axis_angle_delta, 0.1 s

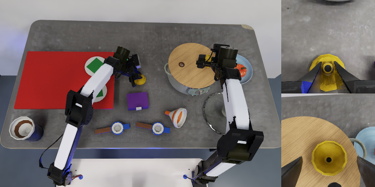R 493 -358 206, 70 -9 -71, -12 -99 1, 80. L 493 -34 46, 11 -63 -76, -98 -19 1, 15. Camera -1 -3 993, 38 -3 -92, -1 -100 3

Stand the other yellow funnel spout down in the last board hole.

right position: -0.1 0.1 0.1; rotation: 0.98 -0.13 0.11 0.3; gripper: 8.1
left position: 0.0 0.0 0.4; rotation: -0.27 -0.87 0.42 0.3; gripper: 0.3
